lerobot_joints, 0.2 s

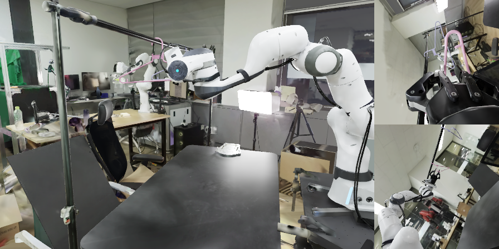R joints 35 29 -17 -76 -82 91 36, 737 16 612, 32 -95 0, 35 12 -93, 34. Camera 292 1154 618, 34 -92 -21, -94 -35 0
{"j1.pos": 35.0, "j2.pos": 29.4, "j3.pos": -16.9, "j4.pos": -76.1, "j5.pos": -81.9, "j6.pos": 91.4, "j7.pos": 35.5, "grip.pos": 39}

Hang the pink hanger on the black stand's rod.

{"j1.pos": 35.2, "j2.pos": 29.5, "j3.pos": -17.1, "j4.pos": -75.9, "j5.pos": -82.0, "j6.pos": 90.8, "j7.pos": 35.0, "grip.pos": 41}
